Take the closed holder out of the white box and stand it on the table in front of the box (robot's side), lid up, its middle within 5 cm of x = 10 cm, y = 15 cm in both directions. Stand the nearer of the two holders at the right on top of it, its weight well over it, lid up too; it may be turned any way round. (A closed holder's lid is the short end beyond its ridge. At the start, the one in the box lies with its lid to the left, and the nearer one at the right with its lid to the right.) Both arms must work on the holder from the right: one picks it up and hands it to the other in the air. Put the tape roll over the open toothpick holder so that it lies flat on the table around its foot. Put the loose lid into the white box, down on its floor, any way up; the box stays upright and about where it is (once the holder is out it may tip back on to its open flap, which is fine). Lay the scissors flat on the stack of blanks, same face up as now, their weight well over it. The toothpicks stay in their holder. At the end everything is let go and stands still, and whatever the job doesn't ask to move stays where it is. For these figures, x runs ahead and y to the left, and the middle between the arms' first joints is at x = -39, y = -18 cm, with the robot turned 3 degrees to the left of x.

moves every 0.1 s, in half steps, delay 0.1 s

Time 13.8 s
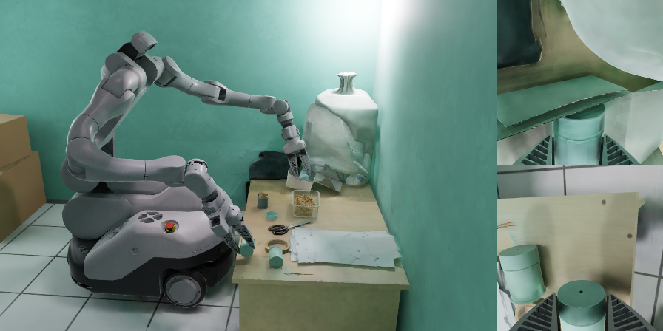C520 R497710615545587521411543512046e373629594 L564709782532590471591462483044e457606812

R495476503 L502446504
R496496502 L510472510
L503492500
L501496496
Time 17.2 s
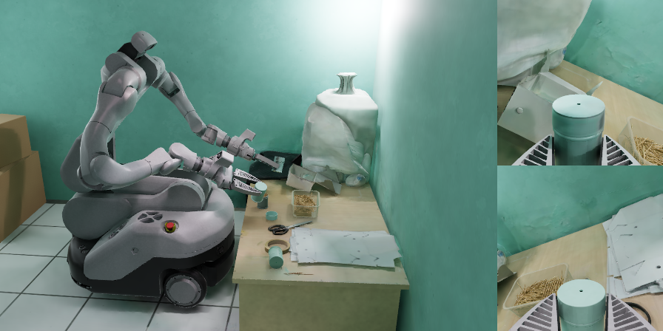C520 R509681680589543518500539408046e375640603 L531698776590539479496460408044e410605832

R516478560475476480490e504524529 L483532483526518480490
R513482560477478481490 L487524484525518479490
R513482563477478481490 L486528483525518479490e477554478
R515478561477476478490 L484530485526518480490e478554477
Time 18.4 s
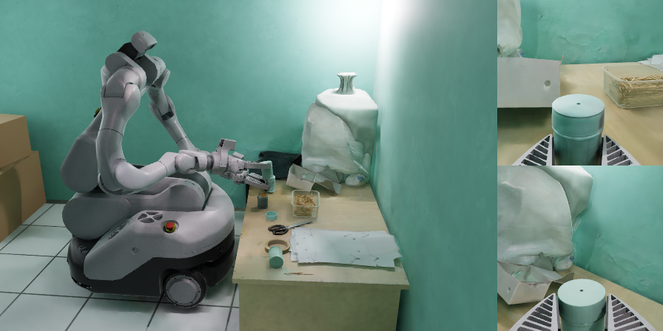C520 R516671715587521545549481415046e387647610 L522718770591525468468498405044e403630821

R506492515494494495490 L498504496500502500527
R502496507 L498502496500502500527
R500498503 L497502497502502501518
R500498503
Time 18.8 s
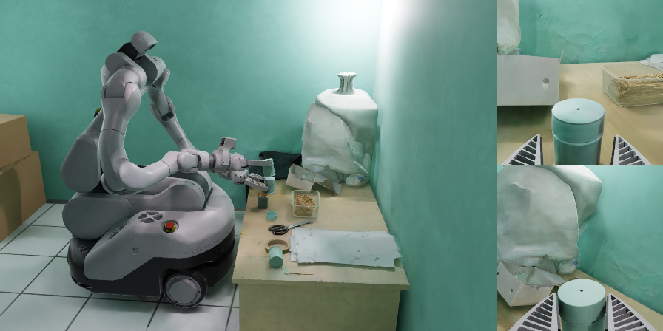C520 R517670717586520547551477417046e390647610 L522719770591525467467498406068e403631821

R500498503 L497504500
R500498503 L497504500
hold
L482492506
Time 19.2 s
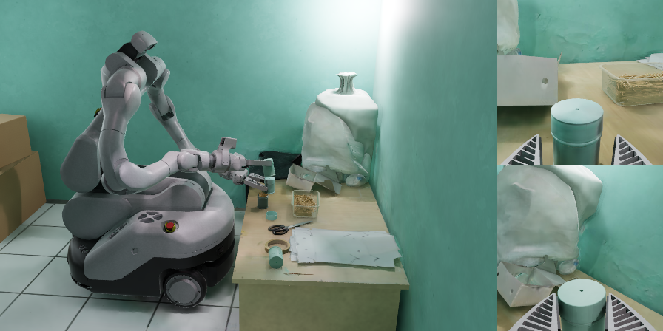C520 R517670717586520548552477417046e390647610 L522719769591526467467498406068e403630821

L464484512
L455466514
L456454513
L463460511
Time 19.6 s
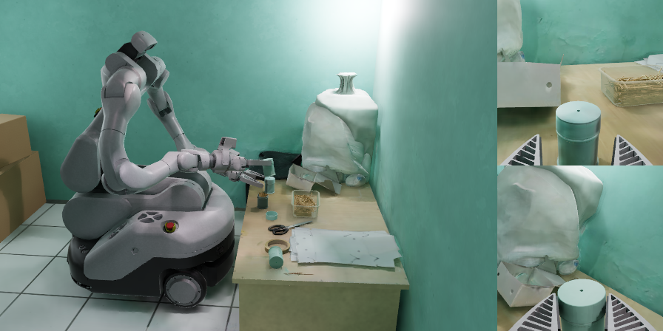C520 R517670717586520548552476418046e390647610 L516714772591526468467499406068e401625825

L475468505e486468517
L485468503e491472514
L483480499
L489484501
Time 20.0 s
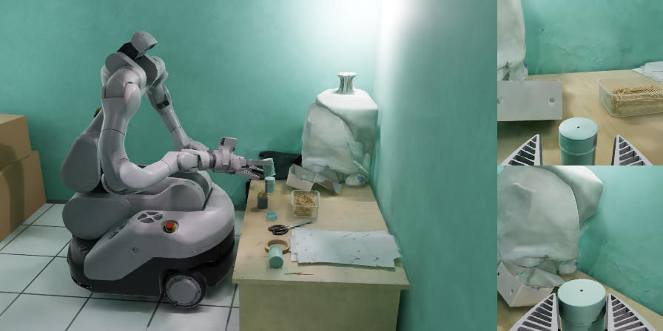C520 R517670717585520548552476418046e390647610 L512707773591525467466499406068e399618828

L493482502
L494484501
L496486499
L497486500
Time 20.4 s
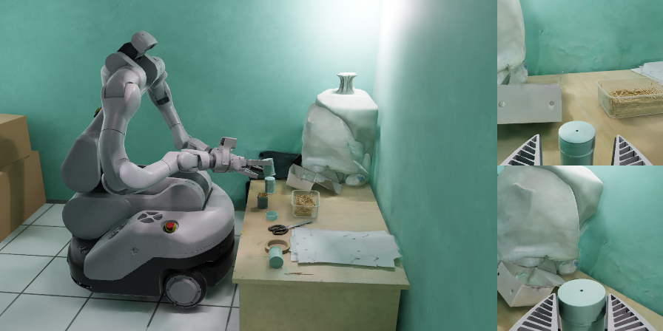C520 R517670718585520548552476418046e390647610 L511704773591526467466499406068e399614830

L499486502
L499486502
L499486502
L499490502e490500500
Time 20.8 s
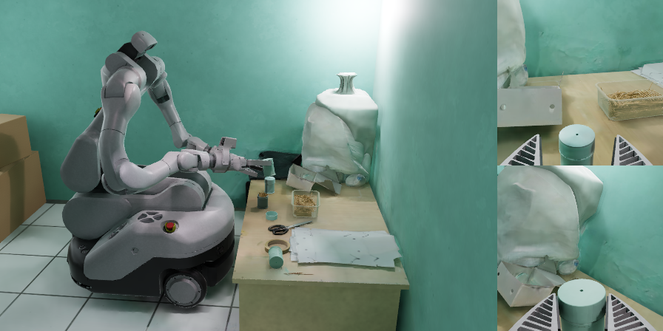C520 R517670718585520548552476418046e390647610 L510702774591526467466499406068e400612831

L500494500e488504498
L493504496
L497502495
L498500496
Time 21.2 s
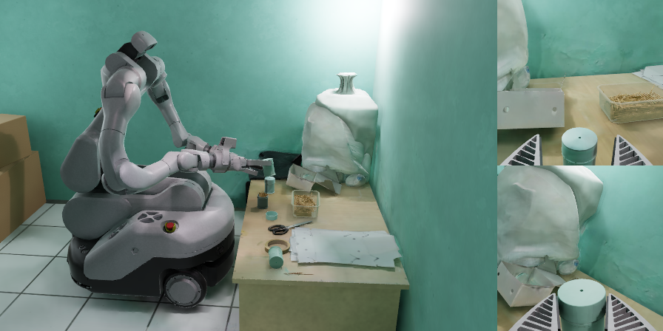C520 R517670718585520548552476418046e390647610 L510701774591526468467499406068e398612831

L499500494
L498498496
L500498497
hold
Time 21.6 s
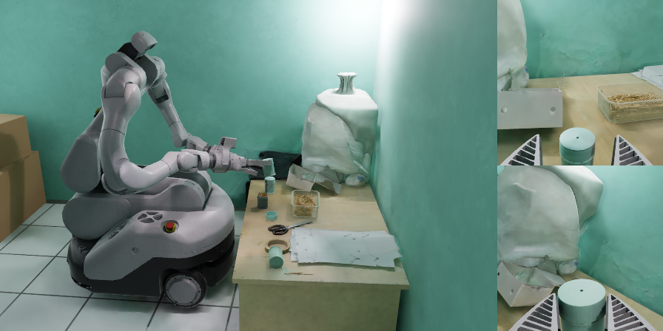C520 R517670718585520548552476418046e390647610 L510701774591526467467498406068e398612831

hold
L500496490500504497500
L502490481498508496500
L505480468495516493500
L507472457495522491500
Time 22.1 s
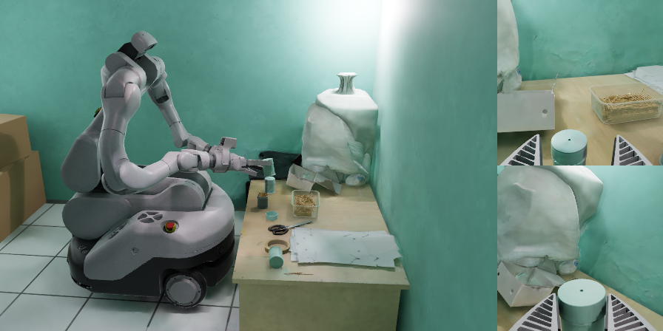C520 R517670718585520548552476418046e390647610 L510700770589524462461498408068e399612831

L511466452495526488500
L512464448495528488500
L515462447492526488500
L516460446492526488500e512526489
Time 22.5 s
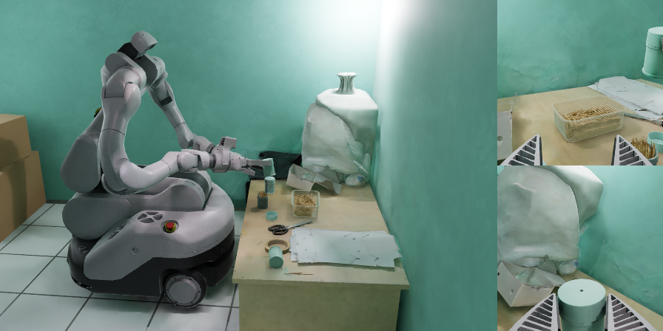C520 R517670718585520548552476418046e390647610 L510696760582518446445499416068e402614830

L516458446493528486500
L516464446493528486500
L517464444493528486500
L520458444491528485500
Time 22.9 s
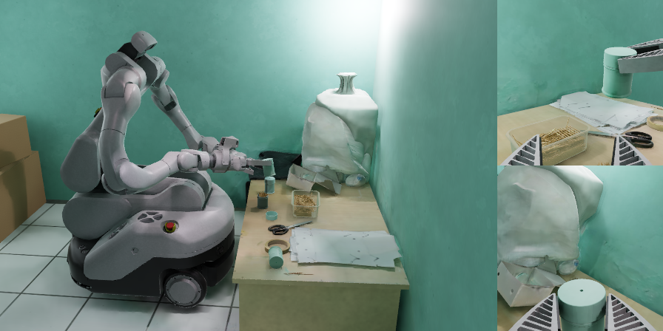C520 R517670718585520548552476418046e390647610 L510690746567509427426500432068e406620827

L517470470495516491500
L519470474495514491500
L509474466494518492500
L514472467494516492500
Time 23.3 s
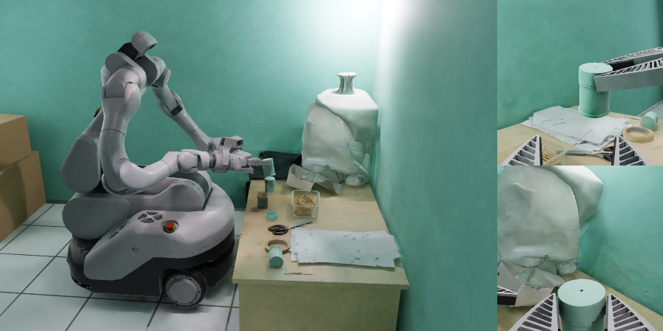C520 R517670718585520548552476418046e390647610 L511686738557504418418503443068e411624824

L512480482497508495500
L511484486497508495500
L507490482497510497500
L511486483495508496500
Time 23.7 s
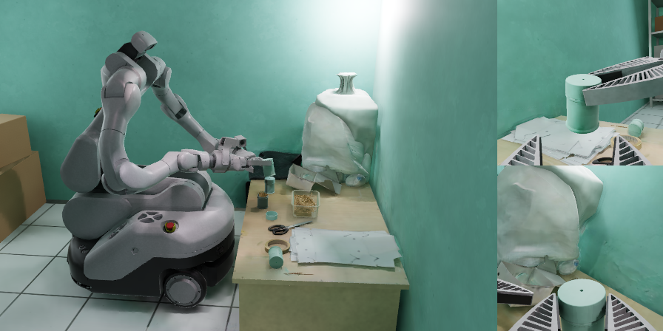C520 R517670718585520548552476418046e390647610 L512683732547499412412505453068e416628821

L509488486497506497500
L508490491497504497500
L506492492497504497500
L506492492497504497500
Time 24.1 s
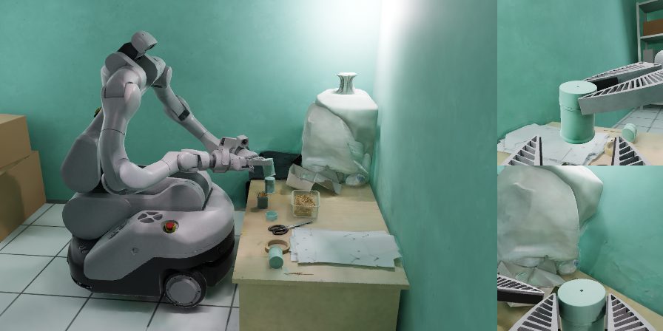C520 R517670718585520548552476418046e390647610 L513681729542497409410506458068e419629820

L506488492
L506488492497504497500
L504492495
L507494501
